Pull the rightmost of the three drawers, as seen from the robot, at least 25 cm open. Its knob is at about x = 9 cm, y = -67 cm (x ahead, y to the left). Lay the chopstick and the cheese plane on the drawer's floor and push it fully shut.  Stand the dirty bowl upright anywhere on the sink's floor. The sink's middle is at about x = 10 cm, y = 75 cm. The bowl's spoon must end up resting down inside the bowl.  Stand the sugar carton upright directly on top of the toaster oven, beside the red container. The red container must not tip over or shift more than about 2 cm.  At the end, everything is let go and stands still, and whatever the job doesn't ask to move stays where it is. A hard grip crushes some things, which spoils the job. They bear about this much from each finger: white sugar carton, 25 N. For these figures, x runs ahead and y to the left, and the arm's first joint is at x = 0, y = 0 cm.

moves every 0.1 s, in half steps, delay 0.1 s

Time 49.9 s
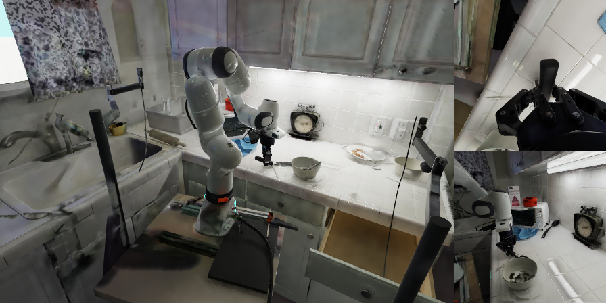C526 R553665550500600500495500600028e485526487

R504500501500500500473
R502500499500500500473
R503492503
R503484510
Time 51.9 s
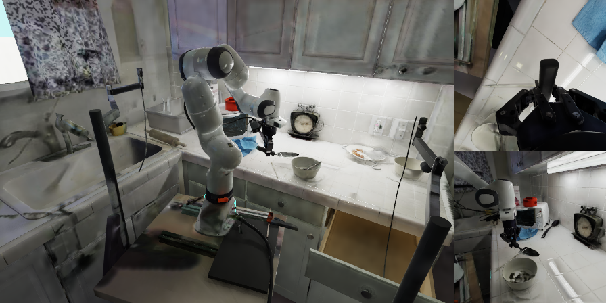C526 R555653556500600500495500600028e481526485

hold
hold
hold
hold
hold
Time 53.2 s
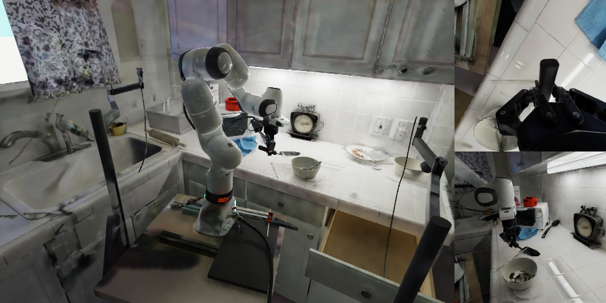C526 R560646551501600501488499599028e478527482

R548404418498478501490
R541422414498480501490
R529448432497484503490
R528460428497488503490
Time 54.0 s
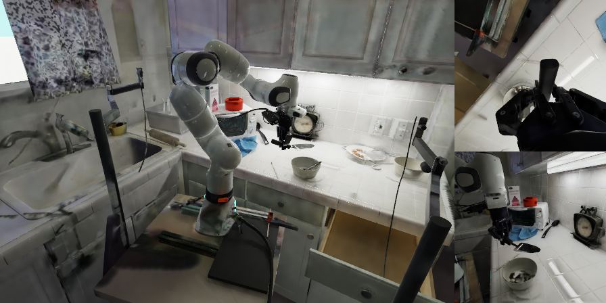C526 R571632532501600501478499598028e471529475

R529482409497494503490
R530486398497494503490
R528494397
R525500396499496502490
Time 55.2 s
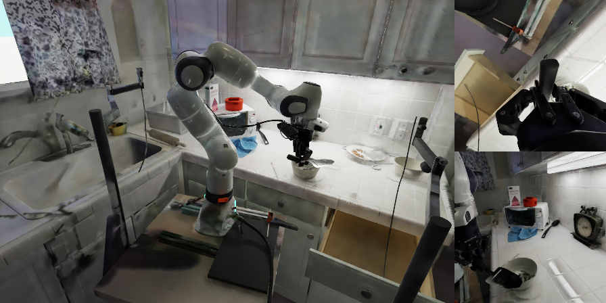C526 R582636491500600501479499598028e471529473

R529540403
R529540403498500501490
R531542402
R531542402
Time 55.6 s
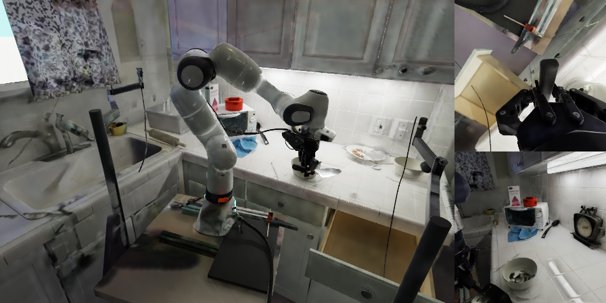C526 R585642478500600501481499598028e476528474

R533544402
R535544401
R537544401
R540544398
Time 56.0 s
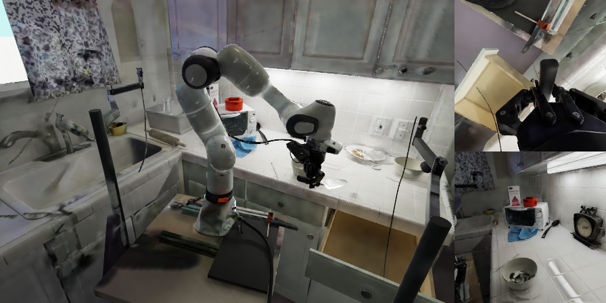C526 R588648466501600502481498598028e483527474

R540544398496494501490
R543546399497492503490
R545548400497490503490
R546548402497488503490
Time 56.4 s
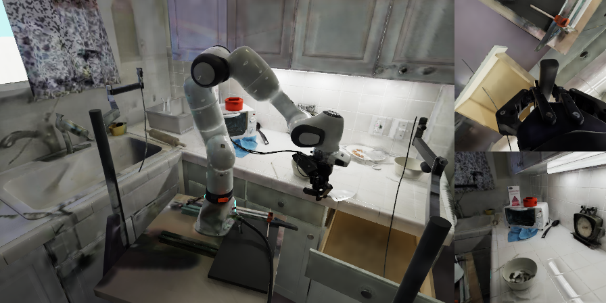C526 R592653455501600501479499598028e492526474

R551550405499486502490
R551552407499484502490
R556552408501482502490
R558554409499480502490
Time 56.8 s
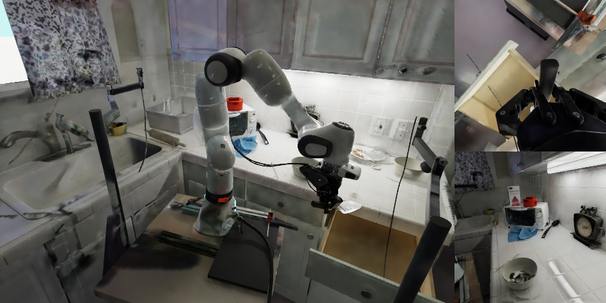C526 R597660444501600501472500596028e505527474

R562556410499476502490
R565558412499472502490
R568560415499468502490
R568564417498464501490
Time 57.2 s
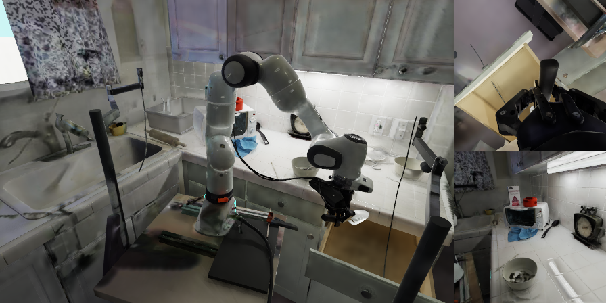C526 R604666433500600501461500592028e519531475

R572566422498460501490
R573570428501458502490
R576574436501454502490
R577578441502454501490
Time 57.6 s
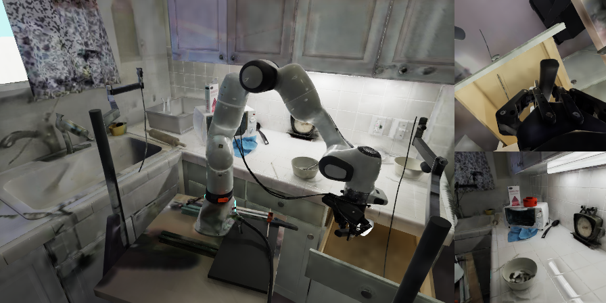C526 R613674423500600499444501583028e533537475

R575584448502452501490
R575590455502452501490
R570596462504456499490
R566602469504458499490
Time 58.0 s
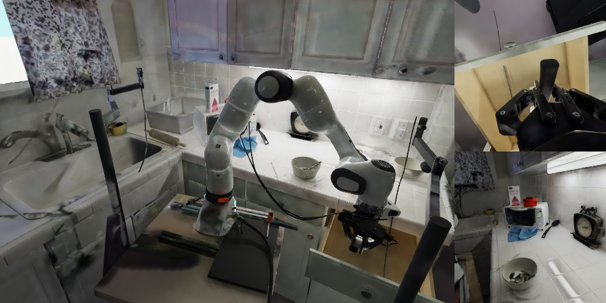C526 R623685417499600498425501566028e546547471

R548580478504472499490
R539580483504478499490
R532574489506482498490
R529572492506484498490
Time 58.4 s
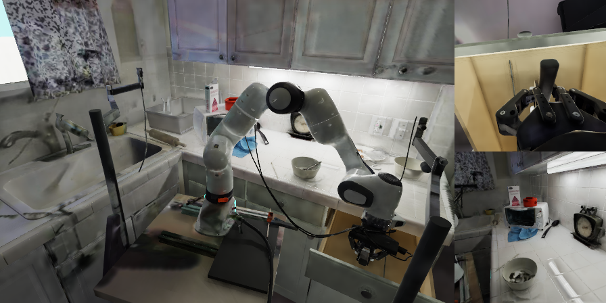C526 R627694415499600497418500557028e553554469

R523558494506488498490
R517554495506492498490
R513550496508494498490
R512548499507496496490
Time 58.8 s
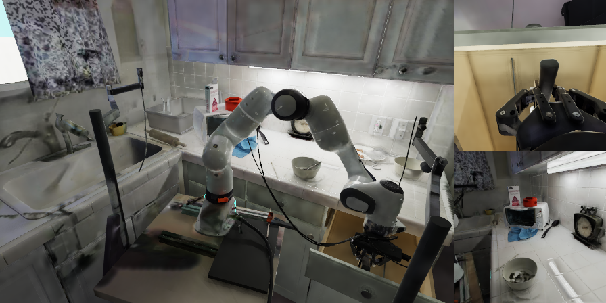C526 R629699414498600497416500554028e556558467

R510546497507496496490
R508544498506496498490
R506542500506496498490
R506540500506498498490
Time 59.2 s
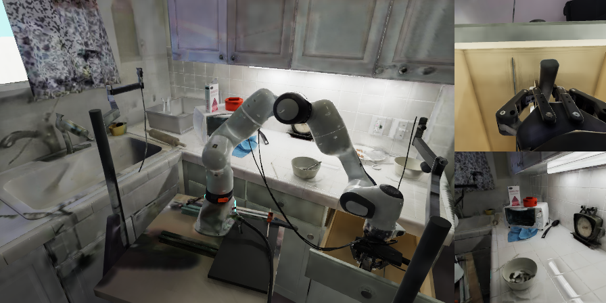C526 R630703414498600497415500552028e558561466

R507540502508498498490
R504536501508498498490
R504530501507498496490
R504524501505498496490
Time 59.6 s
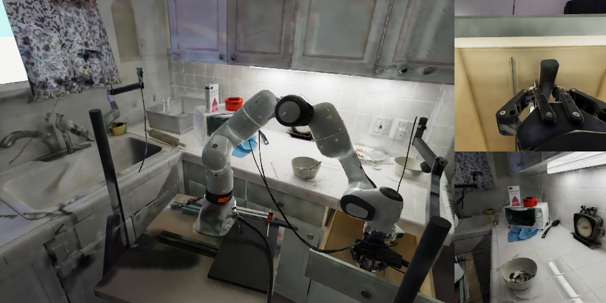C526 R630705413499600497415500552028e559562466

R504522501505498496490
R503520503508498498490
R501520504508500498490
R501518502506500498490
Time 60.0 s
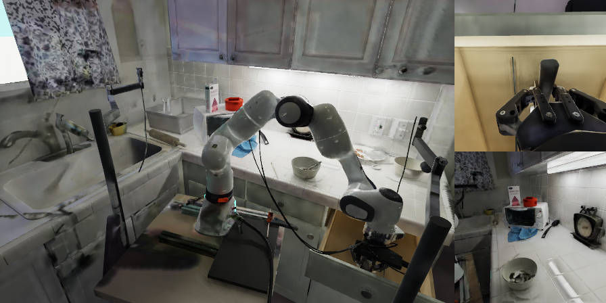C526 R630706414499600499414500552028e559563465

R499514498
R502508499
hold
R502498501
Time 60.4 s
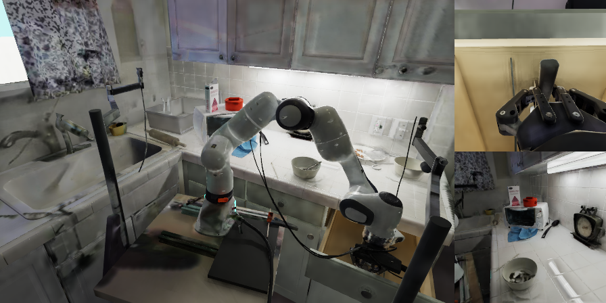C526 R630708413500600500414500552028e559564464

hold
hold
hold
hold
R498498501500500500523
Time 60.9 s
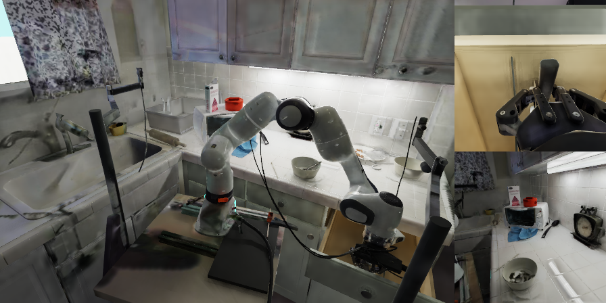C526 R631708414500600500414500552028e559564464

R498498501500500500523
R498496501500500500523
R498496501500500500515
R494448508500500500507
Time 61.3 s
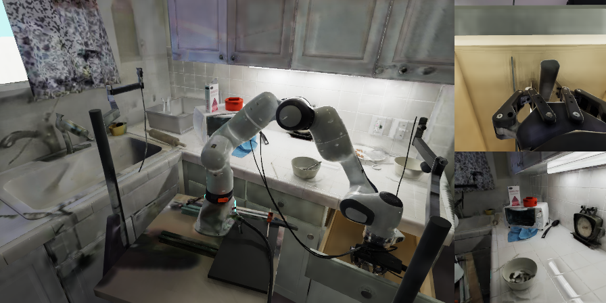C526 R631708414500600500414500552051e559563464

R491402513
R480362533502496499500
R463338554502494501500
R456376552503494503500
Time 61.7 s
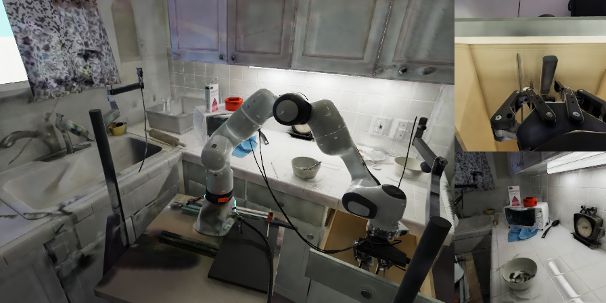C526 R633692416504600501413503550050e553555466

R441388566504492505500
R431400575502492506500
R426404585502492506500
R424404594502492506500
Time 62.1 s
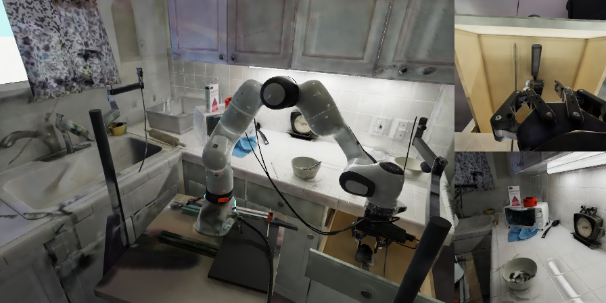C526 R628678425504600503411502545050e542544471

R423408598501492504500
R423414596501492504500
R422422594501492504500
R422428592501494504500
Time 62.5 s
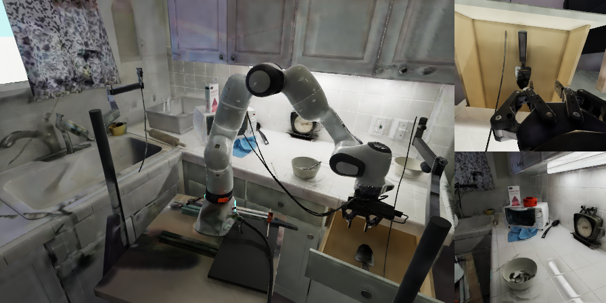C526 R622667439504600504408502540050e529535475

R424434587501494504500
R428438586501494502500
R441452564
R441456564499496502500
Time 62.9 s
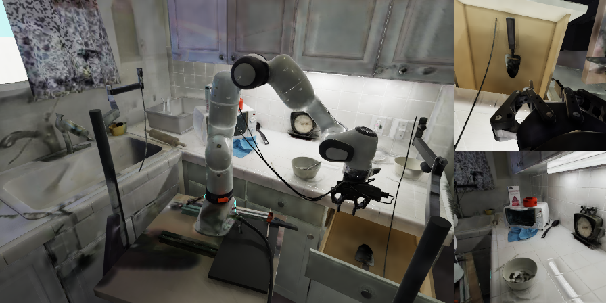C526 R616660450504600506407502536050e519530477

R441456566497496505500
R450464553
R451460561497498503500
R448456566497496503500
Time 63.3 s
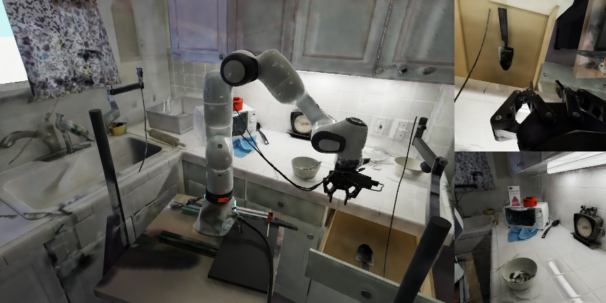C526 R611655458504600506405502532050e510528478

R454464552
R450460559497498503500
R447458562497496503500
R453466548
